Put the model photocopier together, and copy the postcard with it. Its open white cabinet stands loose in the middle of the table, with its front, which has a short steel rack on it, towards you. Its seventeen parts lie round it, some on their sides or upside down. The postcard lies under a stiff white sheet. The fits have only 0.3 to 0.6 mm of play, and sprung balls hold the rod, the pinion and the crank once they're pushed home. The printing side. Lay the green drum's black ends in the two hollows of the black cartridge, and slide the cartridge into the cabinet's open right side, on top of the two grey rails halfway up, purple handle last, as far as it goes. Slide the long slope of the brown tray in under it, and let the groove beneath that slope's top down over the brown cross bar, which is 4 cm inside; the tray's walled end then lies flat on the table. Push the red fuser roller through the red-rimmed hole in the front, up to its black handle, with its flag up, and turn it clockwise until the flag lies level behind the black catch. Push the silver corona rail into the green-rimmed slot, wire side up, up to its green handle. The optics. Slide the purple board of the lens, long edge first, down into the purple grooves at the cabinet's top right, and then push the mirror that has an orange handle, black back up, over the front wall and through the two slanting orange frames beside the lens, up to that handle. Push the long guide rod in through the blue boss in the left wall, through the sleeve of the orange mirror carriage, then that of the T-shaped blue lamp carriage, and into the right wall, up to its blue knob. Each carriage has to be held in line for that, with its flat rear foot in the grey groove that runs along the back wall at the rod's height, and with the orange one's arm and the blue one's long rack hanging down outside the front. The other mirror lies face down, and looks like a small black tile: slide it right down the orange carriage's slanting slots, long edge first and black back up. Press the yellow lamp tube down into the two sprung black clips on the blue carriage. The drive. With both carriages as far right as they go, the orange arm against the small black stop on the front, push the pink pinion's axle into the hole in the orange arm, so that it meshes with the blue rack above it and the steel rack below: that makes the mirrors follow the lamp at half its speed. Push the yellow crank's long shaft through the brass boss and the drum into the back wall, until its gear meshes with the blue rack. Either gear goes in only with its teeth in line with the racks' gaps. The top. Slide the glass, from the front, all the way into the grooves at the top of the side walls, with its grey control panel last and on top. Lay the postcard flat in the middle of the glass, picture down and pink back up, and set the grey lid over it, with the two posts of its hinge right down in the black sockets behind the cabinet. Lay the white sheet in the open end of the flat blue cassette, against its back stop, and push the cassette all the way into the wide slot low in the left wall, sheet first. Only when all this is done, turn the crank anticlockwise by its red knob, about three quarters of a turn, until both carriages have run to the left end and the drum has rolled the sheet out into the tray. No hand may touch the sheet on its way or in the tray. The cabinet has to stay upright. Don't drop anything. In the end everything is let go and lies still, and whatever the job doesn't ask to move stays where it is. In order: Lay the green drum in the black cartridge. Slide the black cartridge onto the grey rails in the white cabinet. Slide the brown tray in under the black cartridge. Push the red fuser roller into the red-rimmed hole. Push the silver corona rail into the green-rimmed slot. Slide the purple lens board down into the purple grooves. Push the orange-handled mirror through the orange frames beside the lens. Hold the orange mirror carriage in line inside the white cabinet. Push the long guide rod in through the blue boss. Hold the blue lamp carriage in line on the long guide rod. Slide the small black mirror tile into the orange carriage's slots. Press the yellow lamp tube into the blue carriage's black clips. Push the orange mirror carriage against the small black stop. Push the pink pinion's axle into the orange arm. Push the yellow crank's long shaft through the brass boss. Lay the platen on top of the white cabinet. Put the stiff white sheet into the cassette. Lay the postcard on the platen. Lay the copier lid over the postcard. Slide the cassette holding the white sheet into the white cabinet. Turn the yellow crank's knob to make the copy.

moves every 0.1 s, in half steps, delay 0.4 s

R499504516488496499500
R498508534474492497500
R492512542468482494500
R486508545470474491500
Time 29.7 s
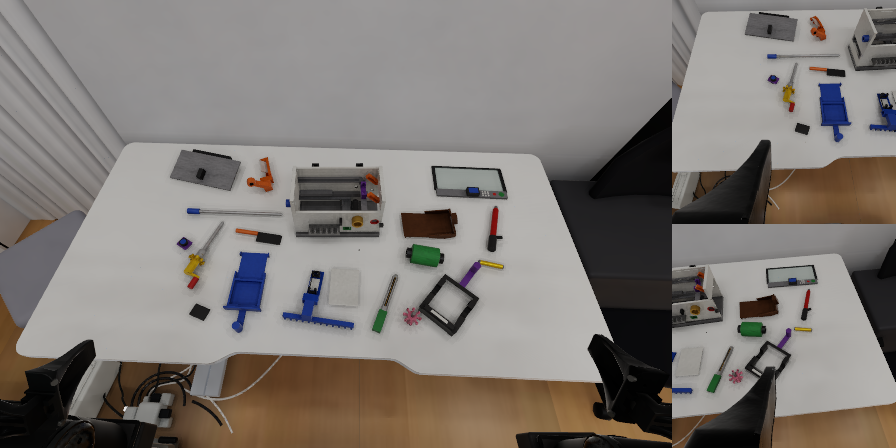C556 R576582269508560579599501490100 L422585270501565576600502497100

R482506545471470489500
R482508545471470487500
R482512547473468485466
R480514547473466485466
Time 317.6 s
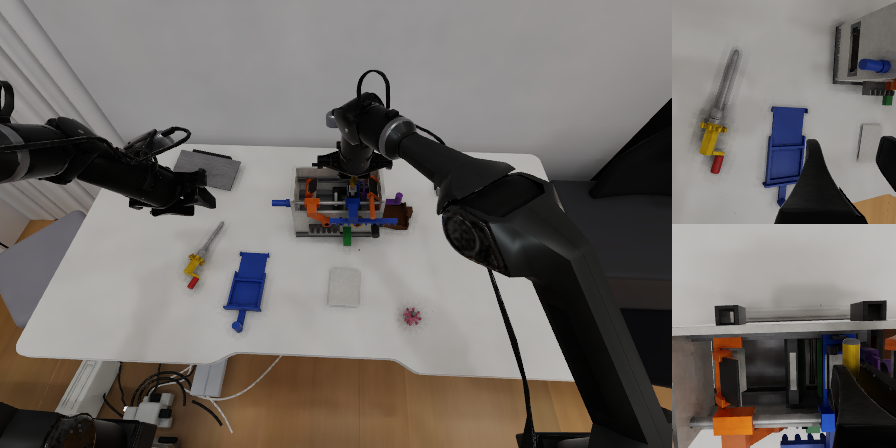C556 R507635368499596529600501502009 L437620339536590527592462505042

R504518492
R502512496
R502504498
hold
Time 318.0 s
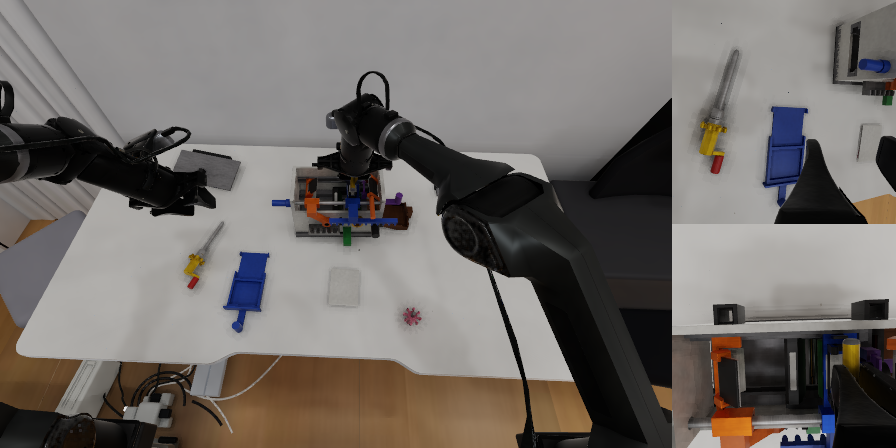C556 R508636368499596528600500502009 L437620339536590527592462505042

hold
hold
hold
hold
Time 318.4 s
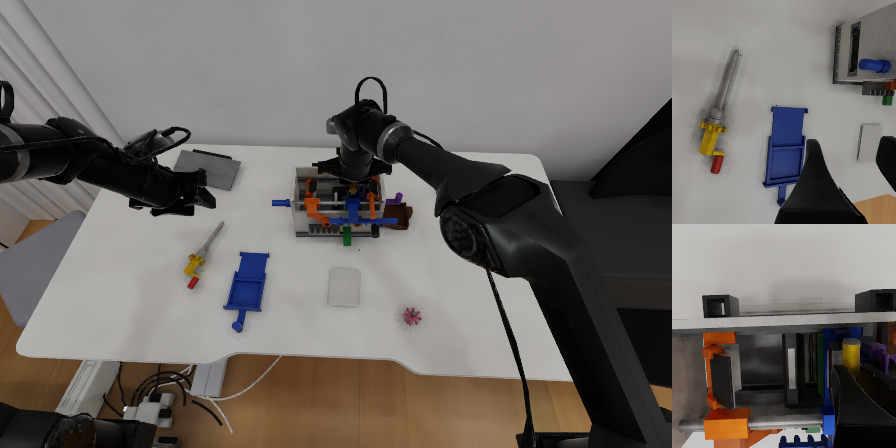C556 R508638367500596526600500501009 L437620339536590527592462505042

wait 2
R500500502
R498502502
R500508498
R500514498
R502518496
R504522494
R504522494
R504528492
R506532490
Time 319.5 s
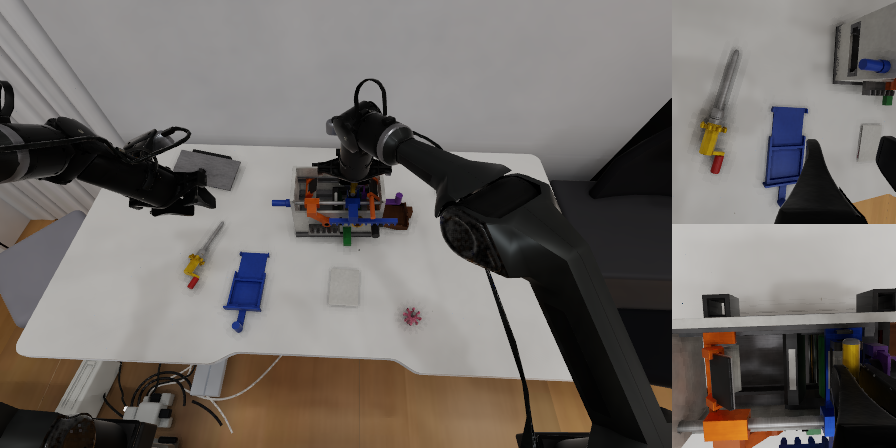C556 R508638367500596527600500501009 L437620339536590527592462505042

R508532490
R508532490494500498492
R508530490494500496492
R508526490494500496492
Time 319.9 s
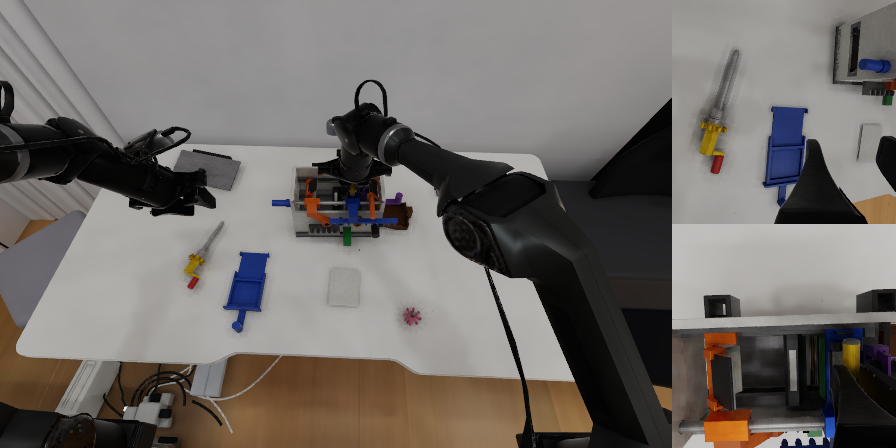C556 R508638367499596529600501501009 L437620339536590527592462505042

R508524490494500496492
R508524490494500496492
R508520492494500498492
R508518492
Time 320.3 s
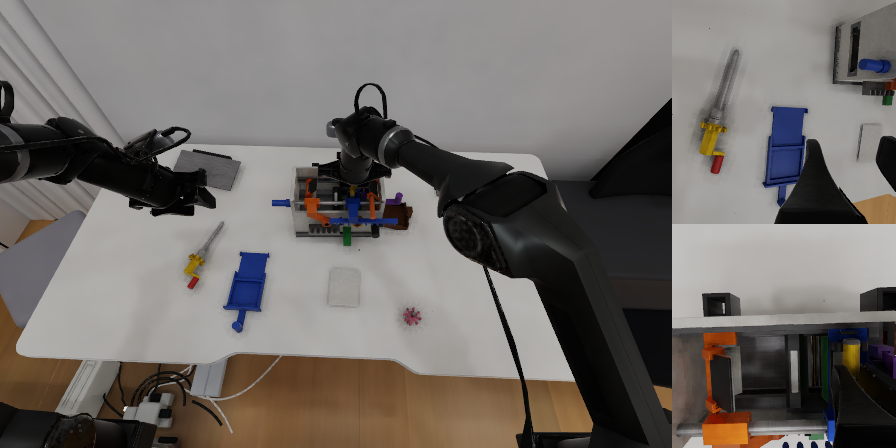C556 R507640367499596529600501502009 L437620339536590527592462505042

R506518492
R504518490
R504516490
R502516492
R502512492
R502506494
R502506494
R502506494
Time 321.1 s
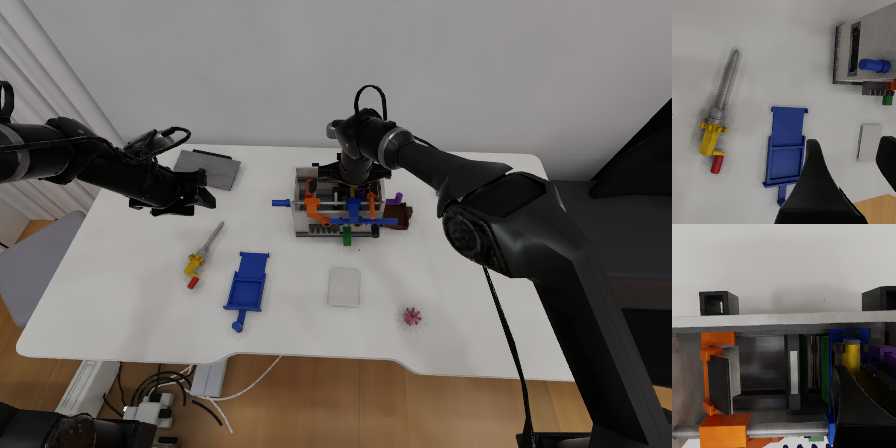C556 R507641367498596529600501502009 L437620339536590527592462505042

R502506494
R502506494
R502506496
R502506496
R502504496
R502504496
R502506496
R502504496
R502504496
R502504496
R502504496
R502504496
R504504496
R504504496
R502504496
R502504496
R502504498
R504504498
R502504498
R502504496
R502504496
R502504498
R502504498
R502502498
R502504496
R500504498
R502504498
R502502498
hold
R500502498
R502496504
R502488510
R502488508
R500490508
R500490508
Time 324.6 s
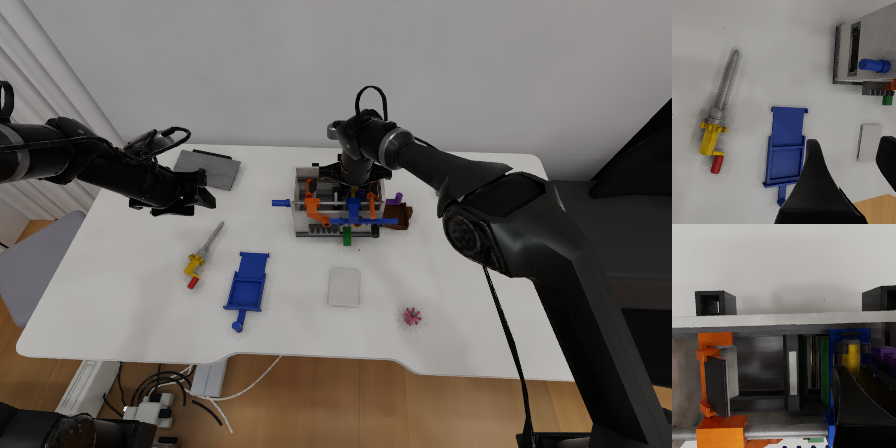C556 R508641367499596529600501502009 L437620339536590527592462505042

R500490508
R500490508
R500488508
R500490506
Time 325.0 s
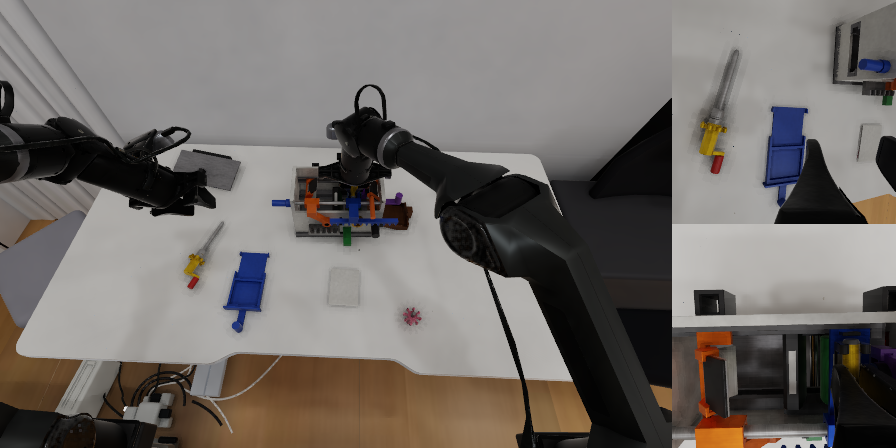C556 R508641367499596527600500503009 L437620339536590527592462505042

R500490506
R500490506
R500492506
R500492506
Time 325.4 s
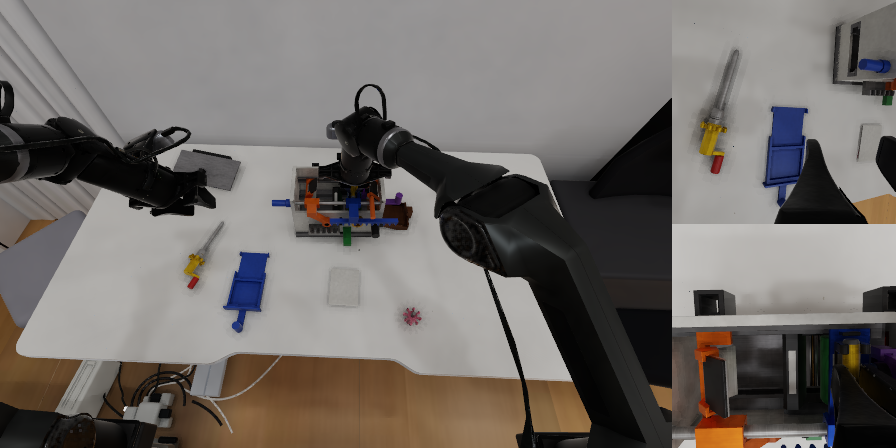C556 R508641367499596527600500502009 L437620339536590527592462505042

R500492506
R500492506
R498494504
R500494504
R498494504
R498494504
R498494504
R498494504
R498496504
R498496504
R498496504
R498496502
R498496502
R498496502
R498496502
R498496502
R498496502
hold
hold
R500498502502500500514
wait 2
R502498502500500498491
R502498500500500498490
R502498502500500500495
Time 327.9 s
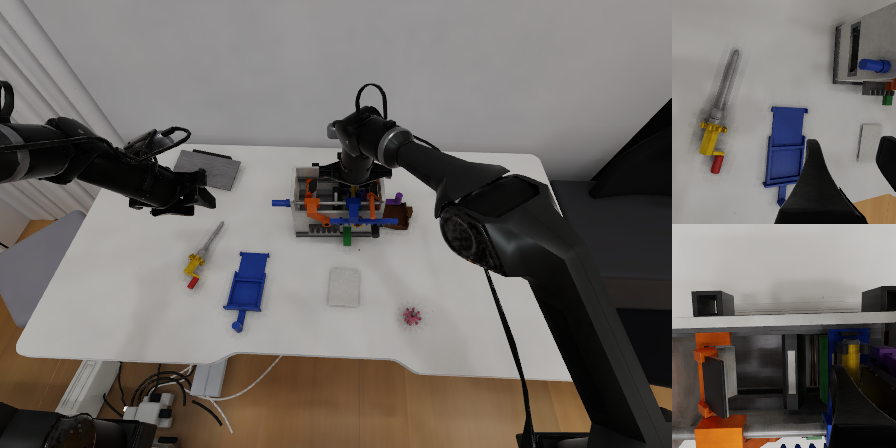C556 R508641367499596527600500502017 L437620339536590527592462505042

R498496504
R498496502
hold
R496496502
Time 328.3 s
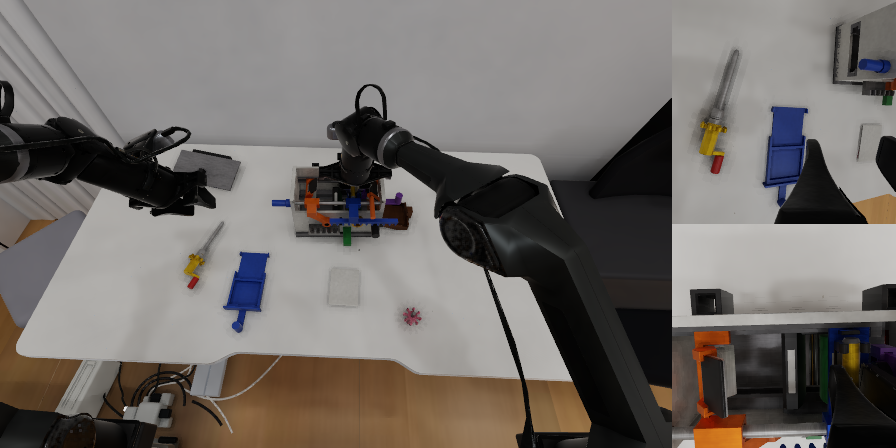C556 R508641367500596526600500502013 L437620339536590527592462505042

R496496502
R496496502
R496498500
hold
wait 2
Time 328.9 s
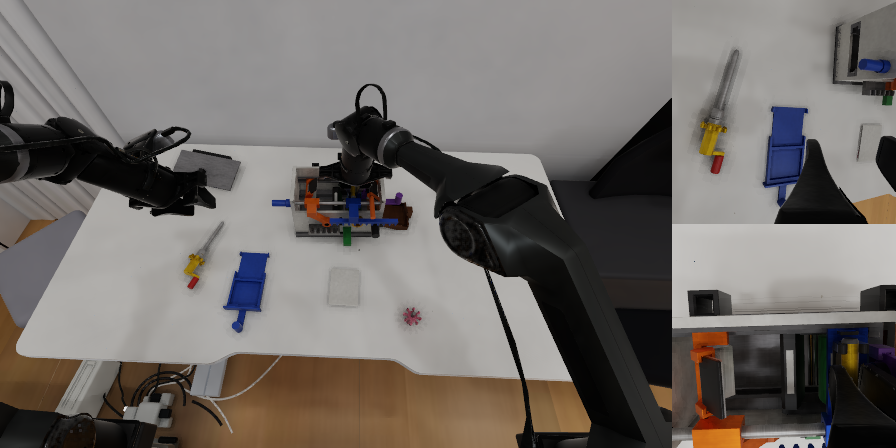C556 R508641367500597526600500502013 L437620339536590527592462505042

R498466490
R499436480
R476436463504500500500
R452450454
R440474451506498500500
R430492449506498500528
R430500451508498500528
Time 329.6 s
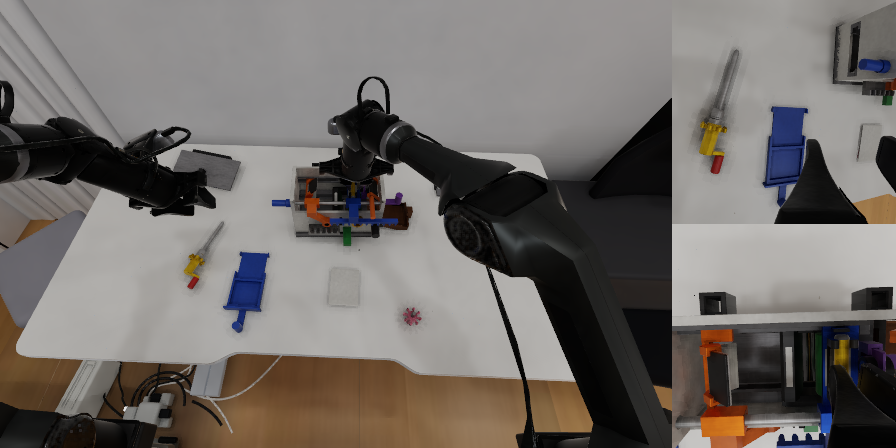C556 R509634366500596527600500501013 L437620339536590527592462505042

R426500455510498502514
R440500467508498502500
R449510478508498502500
R459522486506498500500
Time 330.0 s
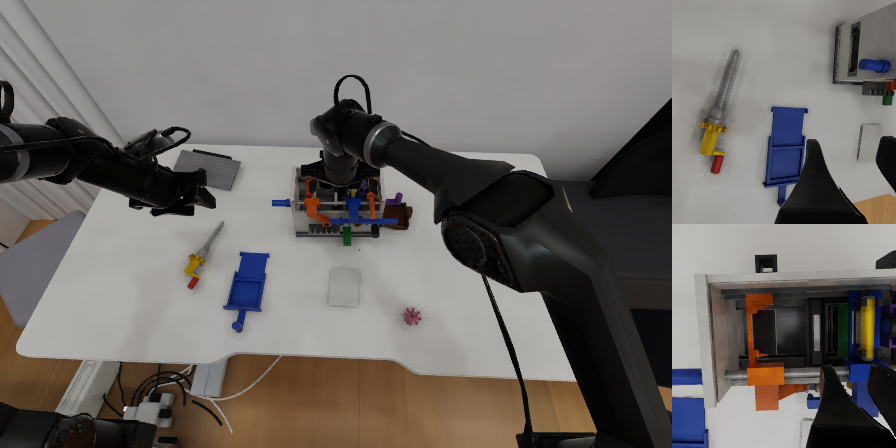C556 R499632358500596529600499501032 L437620339536590527592462505042

R464530492506500500500
R470524495506498502500
R478520499506498502500
R484518507506498502500
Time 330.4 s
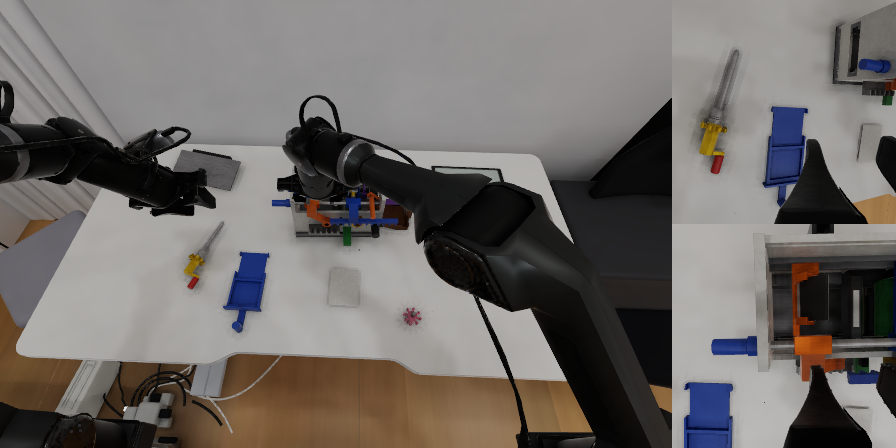C556 R490632352500595532600499502040 L437620339536590527592462505042

R490518508
R490520506
R490516508
R490514508
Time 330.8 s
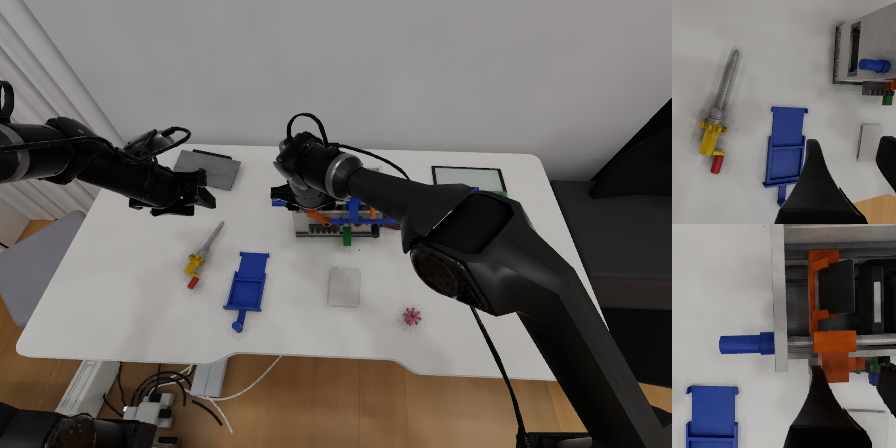C556 R487637352501594533600499501040 L437620339536590527592462505042

R492514508
R494510508
R494504508
R494500506
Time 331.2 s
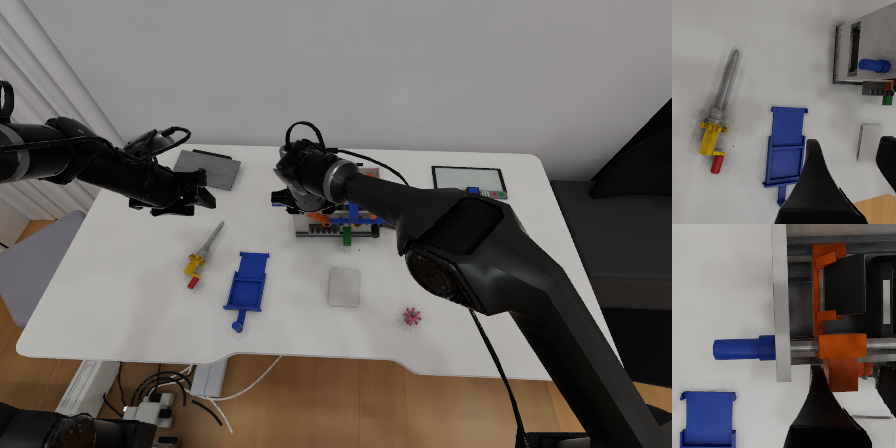C556 R487640352501594533600498501040 L437620339536590527592462505042

R494498506
R494498506
R494498506
R494500504
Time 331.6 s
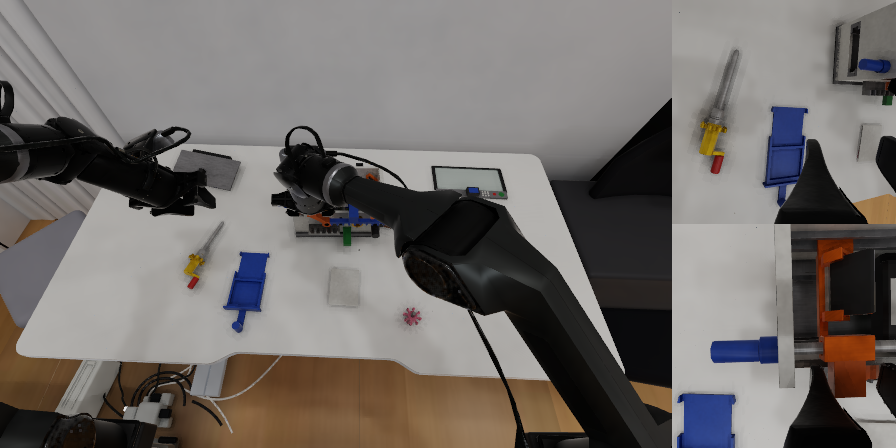C556 R486642352501594533600499502040 L437620339536590527592462505042

R496500502
hold
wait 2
R510500500
R520500499
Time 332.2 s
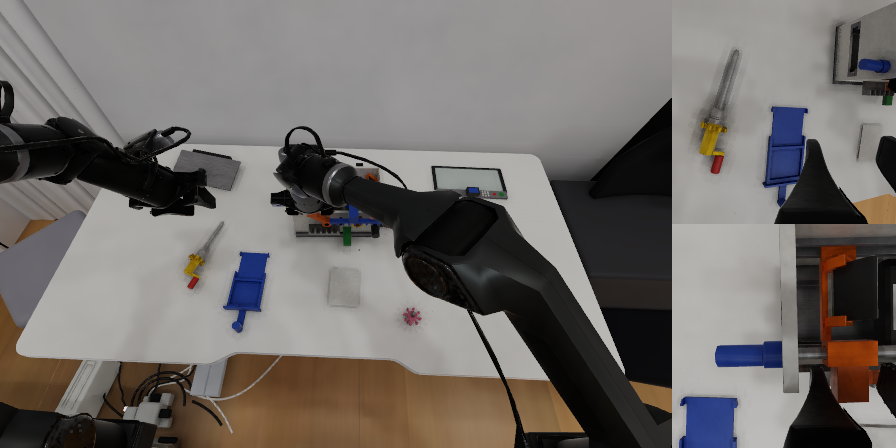C556 R486642353500594535600499502040 L437620339536590527592462505042

R526500499
R526496501
R524494501
R522494501
R524494501
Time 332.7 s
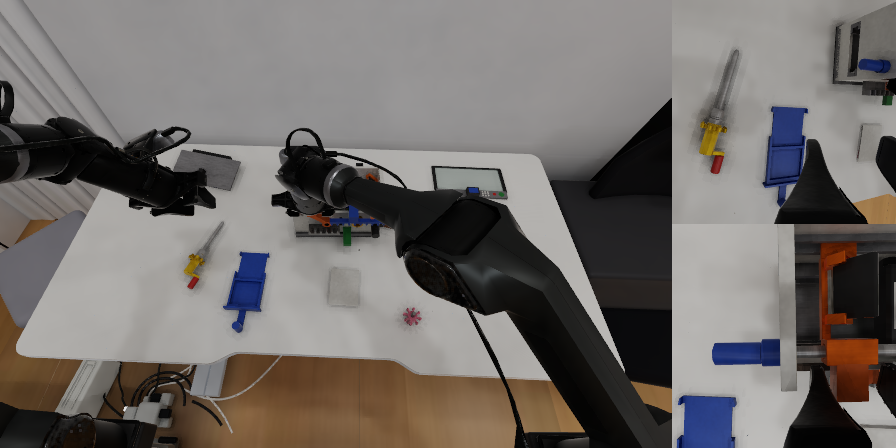C556 R487643353500594535600499503040 L437620339536590527592462505042

R524496501
R520496501
R514494499
R510494500
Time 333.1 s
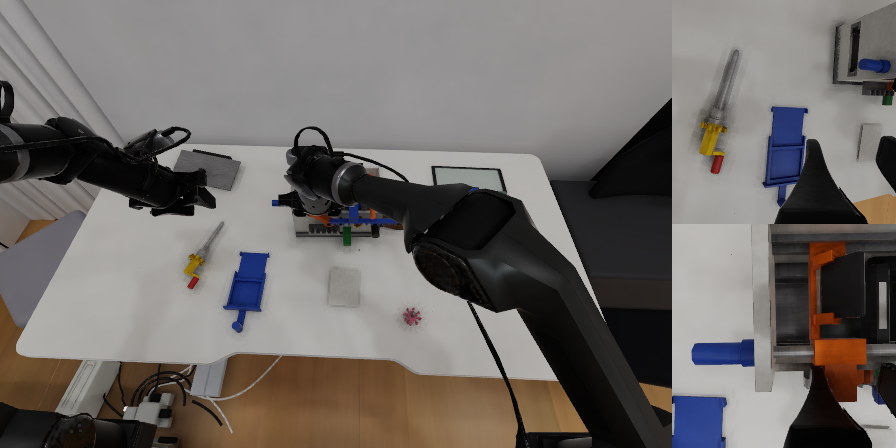C556 R490643353499594535600500503040 L437620339536590527592462505042

R510494500
R508496500
R508496500
R506496500
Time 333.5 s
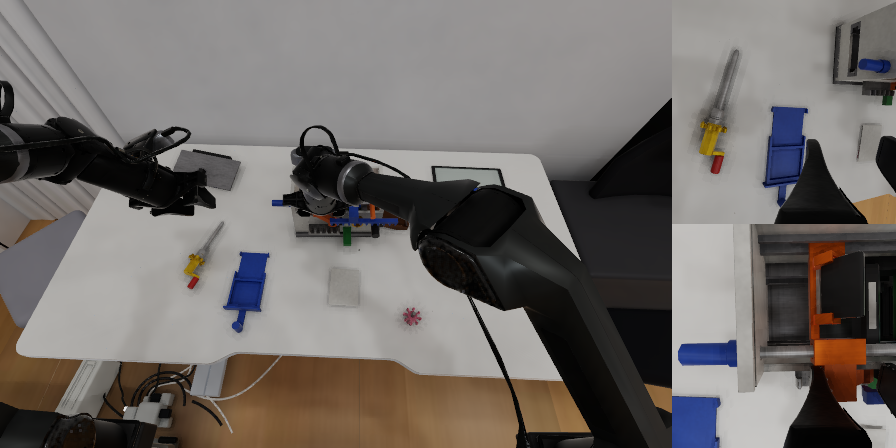C556 R491643353499594535600500503040 L437620339536590527592462505042

R504498500
hold
hold
hold
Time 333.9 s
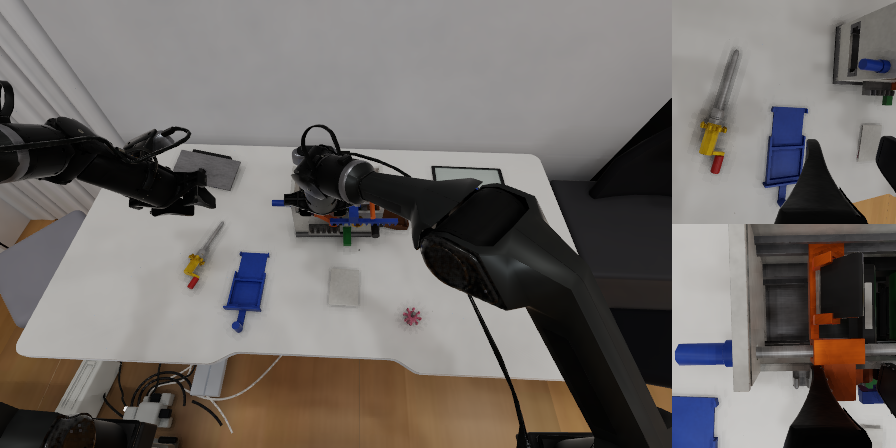C556 R492642353500594535600500502040 L437620339536590527592462505042

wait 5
R492500500
R482500501
R484492501
R486484501
R490460492 L528508491504512502489
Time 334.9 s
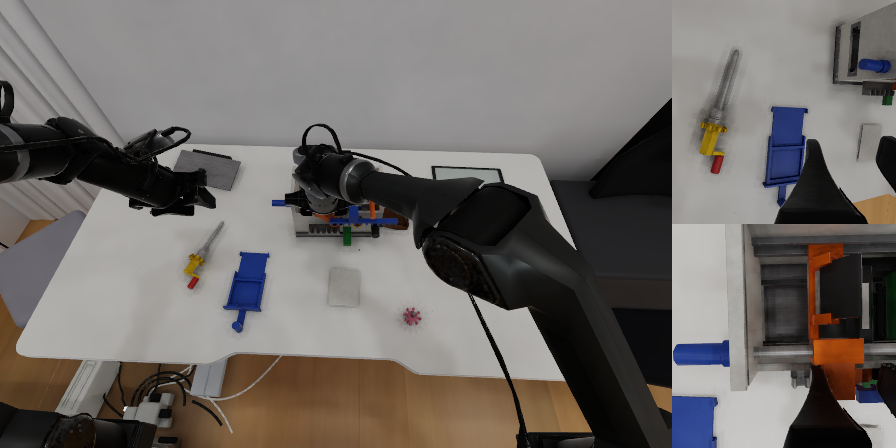C556 R492642353500594535600500502040 L437620339536590527592462505042

R491436486 L555516479506526504489
R491434486 L559518477506528504495
R519446479498498504500 L565520475508530506500
R545466472496498506500 L565522475510530506500
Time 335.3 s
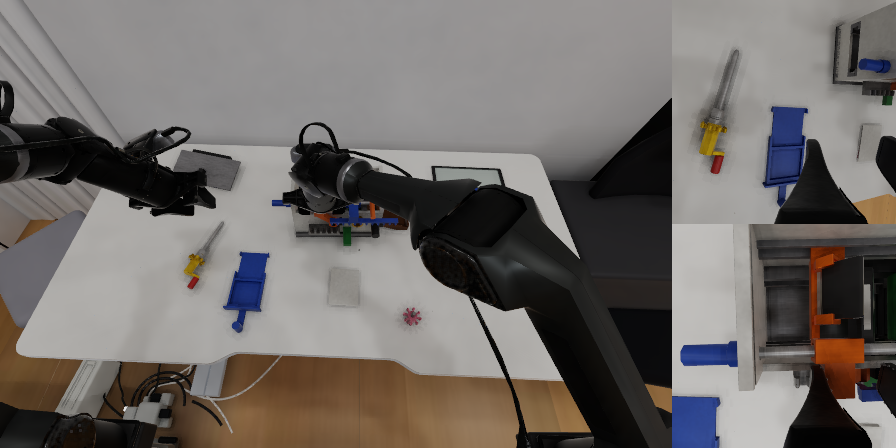C556 R492641353501594535600499502040 L437620338536590527592462505039

R557478469496498506500 L563522475508528506500
R565486479498500508500 L561522475508528506500
R571490483500500510500 L561524475508528506500
R575492482500500510500 L563526473508528506500
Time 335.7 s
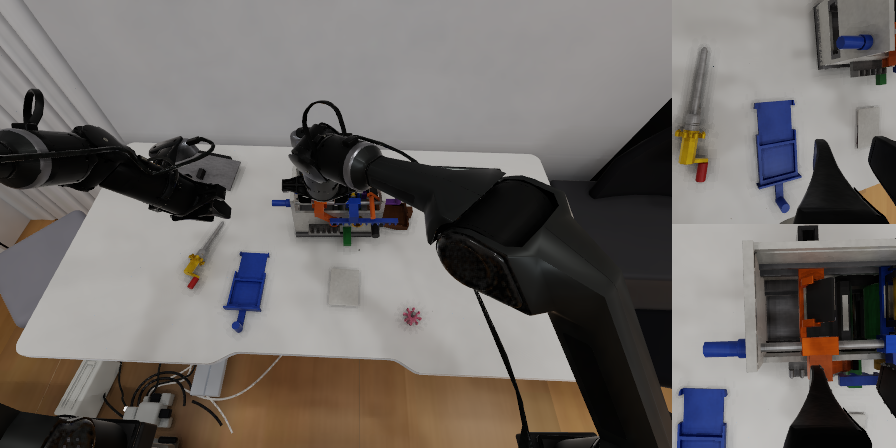C556 R494630352499593536600500502040 L446622335538589524592464489031

R551496488500500508500 L545524478504520504500
R549496488500500508500 L543528476502520504500
R557494483500498510500 L549530476504524506500
R569494481498498510500 L557532471504528506500
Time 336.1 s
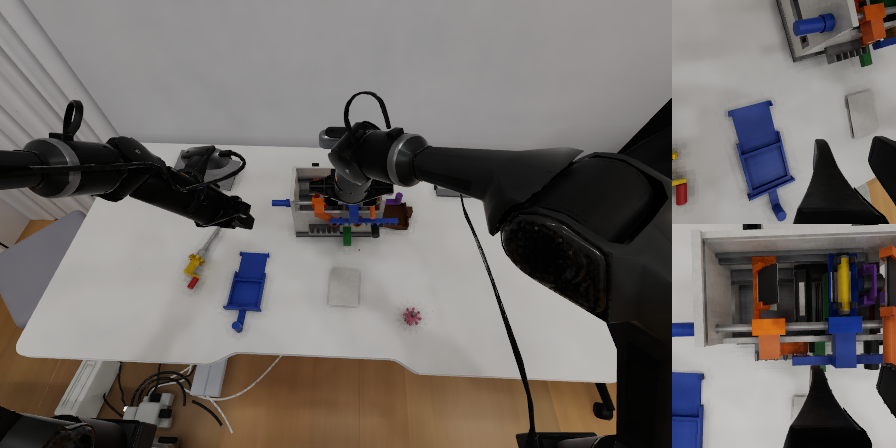C556 R508627347496593536600504502040 L458624331540589522589467469031

R553496487498500508500 L543528476502522506500
R553496487500500508500 L543526476504520506500
R559494485500500510500 L549528476504522506500
R571494483500498510500 L557530473506528506500
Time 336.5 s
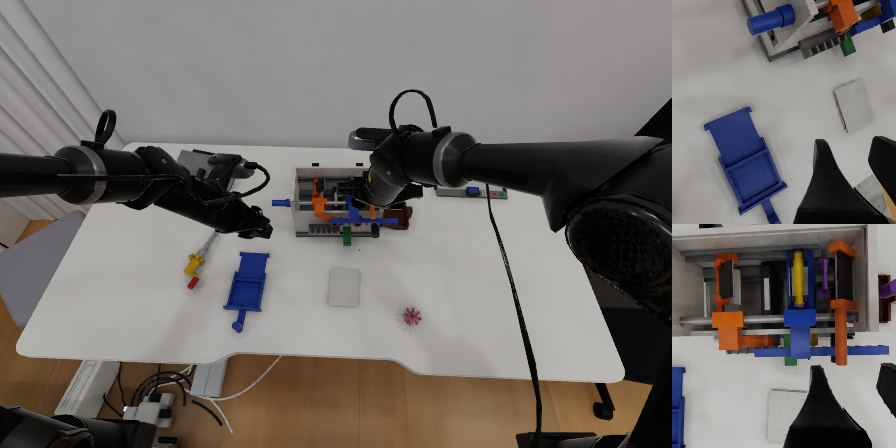C556 R518626346493593536600507503040 L465626329541589520586470458031

R552496490500500508500 L543526478504522506500
R551496488500500508500 L543522482506522506500
R559494487500500508500 L551522484508522506500
R571492485500498510500 L559524481508528506500
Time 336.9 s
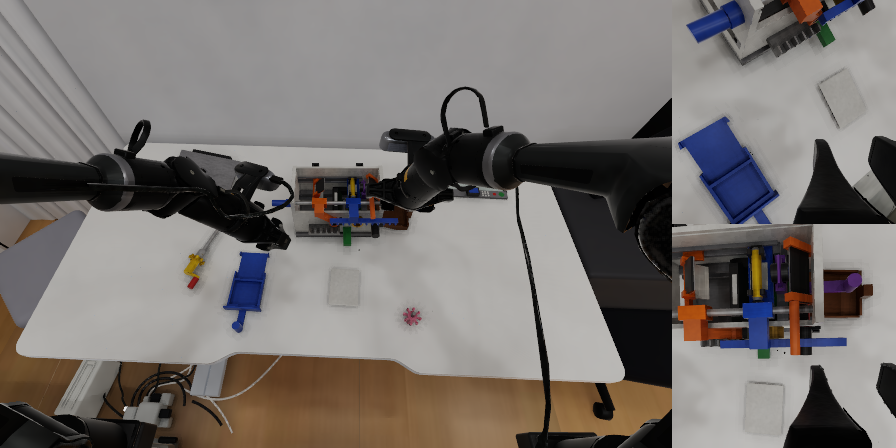C556 R531624343489593536599511502040 L475630325542589516579473445031

R554494489500498508500 L543522486506522506500
R552496490502498508500 L543522486506522506500
R559494487502500510500 L549524484508526506500
R573494486502500510500 L557526479510530506500
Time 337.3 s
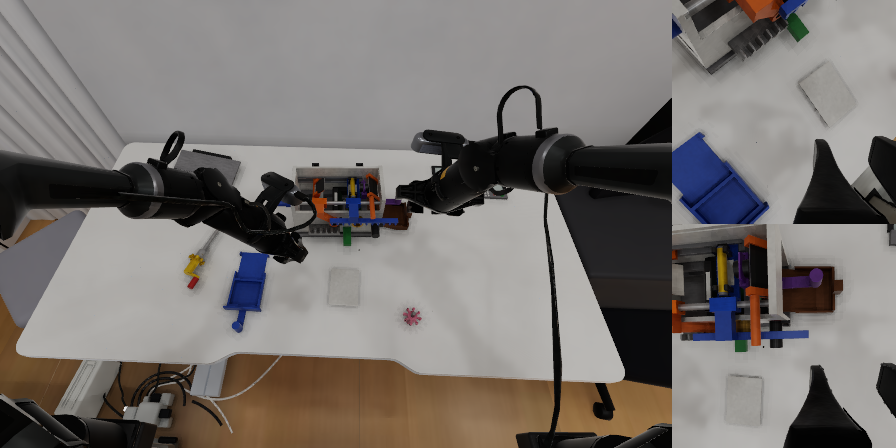C556 R542623341485592536599515502040 L483632321542590514572476435031

R554494491500500508500 L543522484508524506500
R552494490500498508500 L543522484508522506500
R559496483498498508500 L549522482508524506500
R571496477498498510500 L559524479508528508500
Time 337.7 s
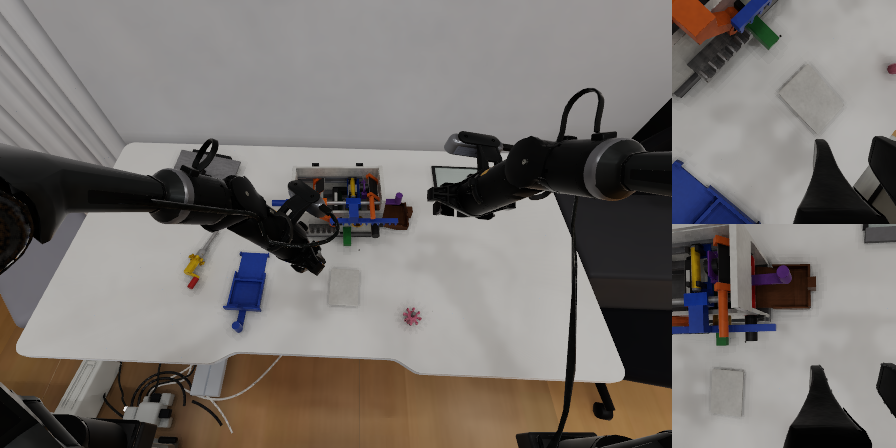C556 R554622338481591537598519502040 L491634319542590511563479425031

R549498482498498510500 L545522482506522506500
R518500489498498508500 L551524480506524506500
R496500494496498506500 L561528475508530508500
R490502494496498504500 L559526475508528506500
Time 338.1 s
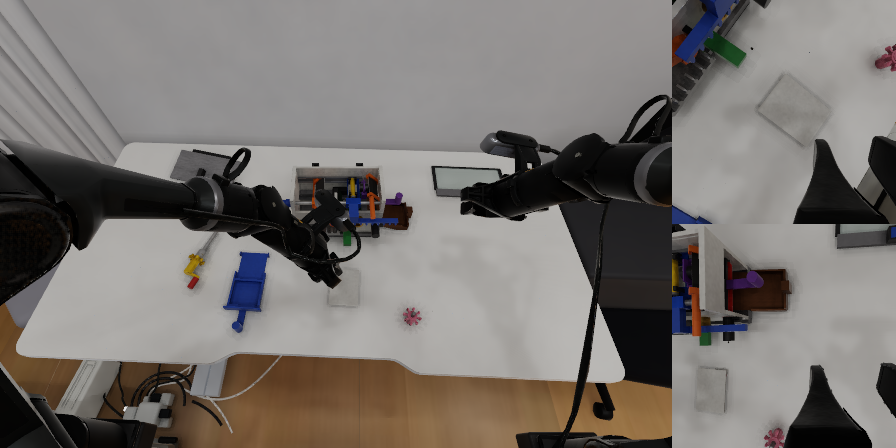C556 R566620337479590538598522502040 L499637316542590508552484416031

R490502496 L563528471508532508500
R492500498 L569530469508534508500
R492500498 L561528471506530508500
R492500498 L561528467504532508500
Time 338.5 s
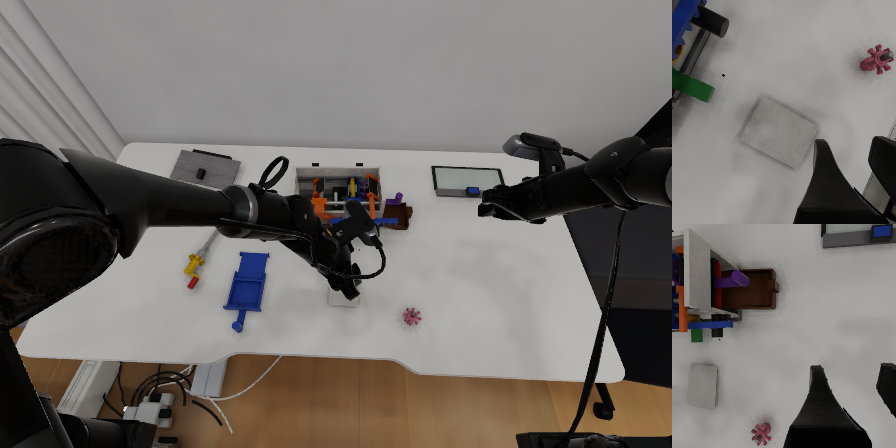C556 R569620336477589539597524503040 L507639314541591507541489409031

R494500500 L558530465504530508500
R496500502 L557528467504528508500
R496500502 L535522474502520506500
R498500504 L527520477502516506500
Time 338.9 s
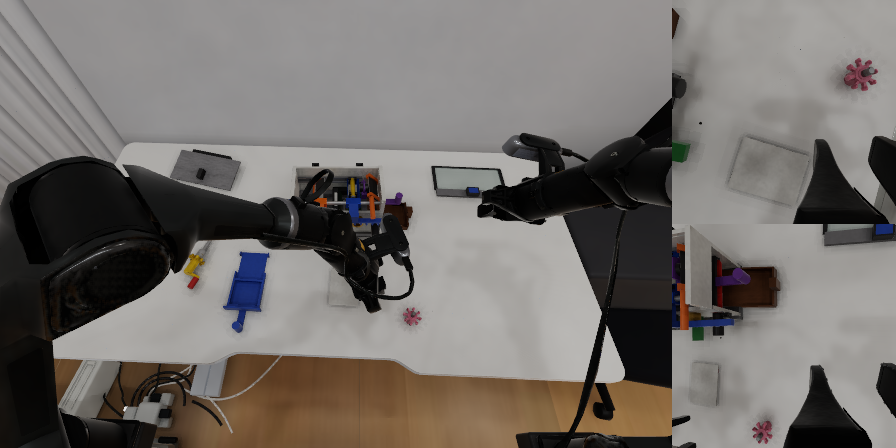C556 R568620336476590538597524503040 L519643310539592505522496403031

L525520481502516506500
L527520481502516504500
L525518479500514504500
L519518481500512504500
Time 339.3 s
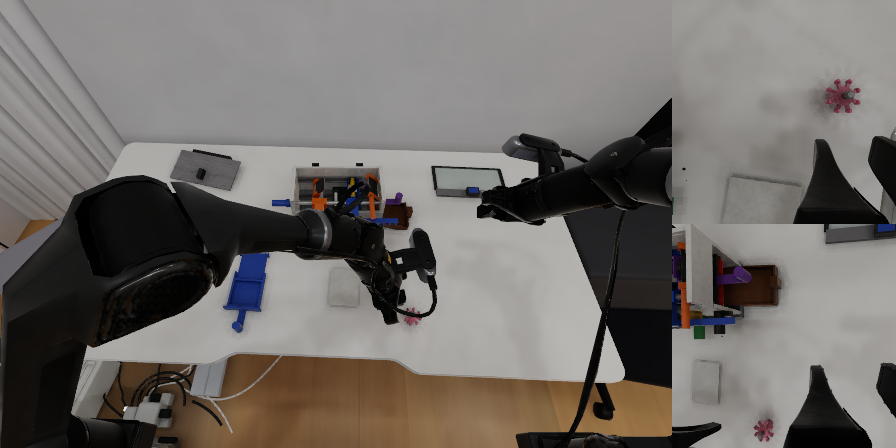C556 R568620336476590538597525503040 L527645307537593502510498400031

L517516483500512504500
L515516483502512504500
L515516483502510504500
L515516483502510504500
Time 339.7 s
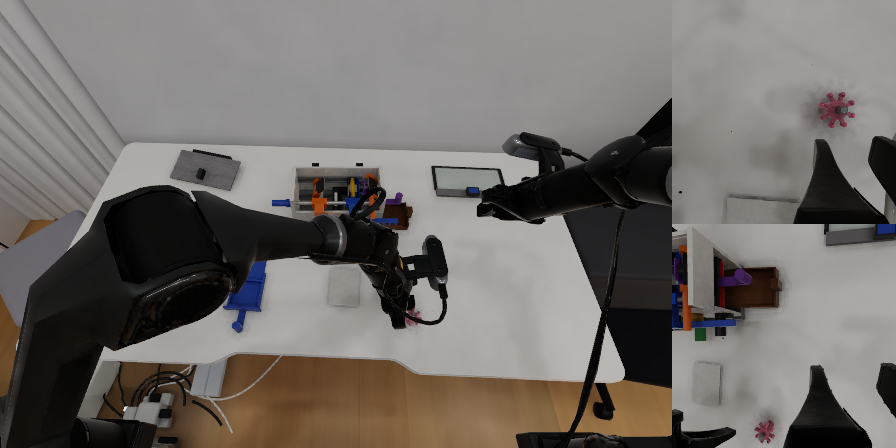C556 R568620336476589538597525503040 L531646305536593501504500400031

L509514486500508504500
L503512488498506504500
L500512490
L500512492
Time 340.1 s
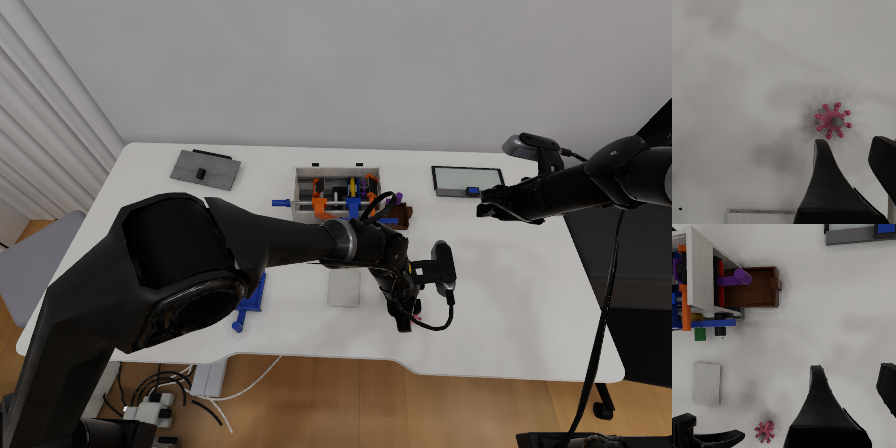C556 R568620336476589538597525503040 L534647304536593501498502400031

L500512492
L500510492
L498508492
L500504494
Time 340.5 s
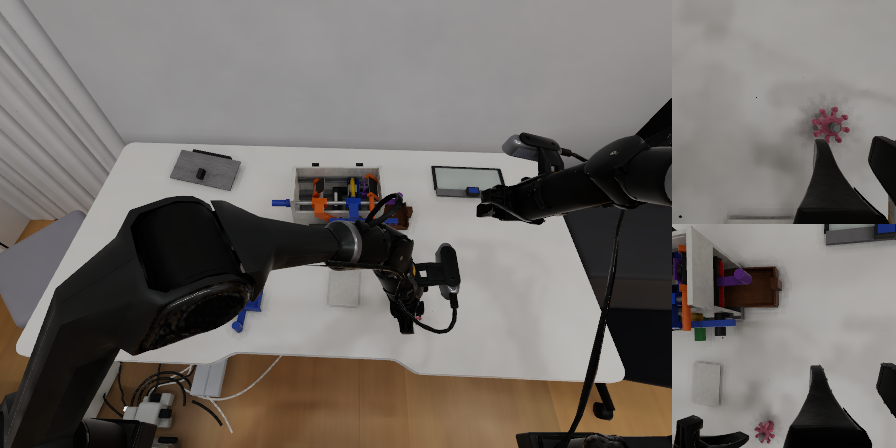C556 R568620336476589538597525503040 L535648304535594500497501400031

L500502496
hold
hold
hold
